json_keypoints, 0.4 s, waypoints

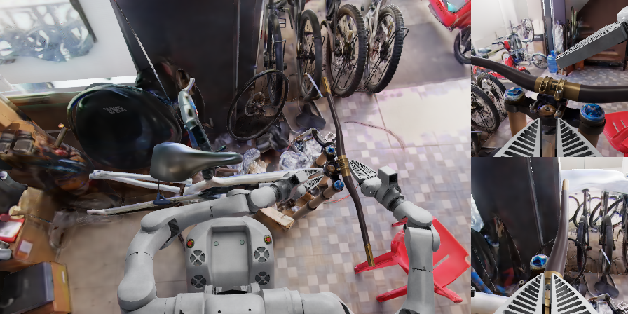R 517 -481 1260, 82 32 -47, 30 -95 -11, 7. L 490 -352 1222, 44 -81 -39, -89 -44 -9, 17. Camera 18 7 2434, 42 -2 -91, -3 -100 1
{"right": {"points": [418.4, -519.3, 1316.5, 513.3, -468.7, 1261.5, 521.2, -493.9, 1258.5]}, "left": {"points": [437.1, -255.0, 1268.8, 473.1, -360.2, 1220.1, 505.9, -344.1, 1223.4]}}

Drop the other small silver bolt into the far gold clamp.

{"right": {"points": [416.0, -510.6, 1314.6, 512.0, -465.4, 1257.7, 517.9, -484.4, 1255.9]}, "left": {"points": [437.0, -255.1, 1268.9, 472.5, -360.6, 1220.2, 506.3, -344.0, 1223.6]}}
